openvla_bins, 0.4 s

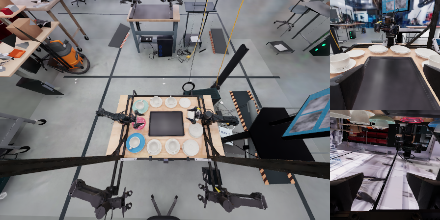R 227 41 936, -97 -19 16, -23 92 -32, 80. L -210 90 912, 100 -3 7, 6 92 -40, 80. Camera 1055, 0 -41 -91

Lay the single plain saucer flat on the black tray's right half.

129 112 146 105 163 136 96 128 128 128 128 128 128 255
